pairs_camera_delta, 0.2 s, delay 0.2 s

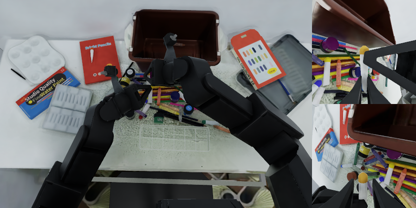R -17 -83 660, -62 -1 79, 79 1 62, 27. L -26 -46 660, 67 -43 61, 61 -15 -78, 7. Camera 731, 1 -33 -94

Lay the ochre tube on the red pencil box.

R: position x=+11 y=+3 z=-12 rotation rx=+0.1 ry=-0.2 rz=-1.6 grip=-3 | L: position x=-3 y=-1 z=+2 rotation rx=-0.5 ry=-0.9 rz=+0.2 grip=-6
